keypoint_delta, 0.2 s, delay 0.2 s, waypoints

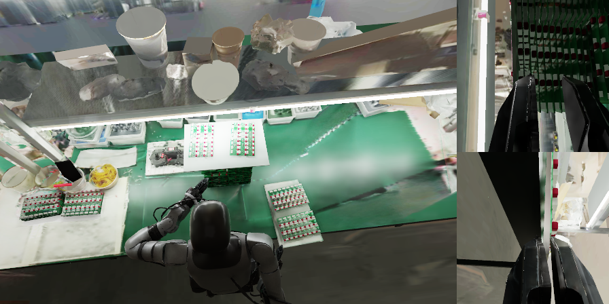R 212 1186 205, 48 9 87, 4 -100 7, 5. L -109 957 427, 60 7 80, -4 100 -6, 19. Camera 1191, -2 86 51, 100 2 0

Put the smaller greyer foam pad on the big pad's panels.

R499482502498479503497489500 L426494475492481510489490506
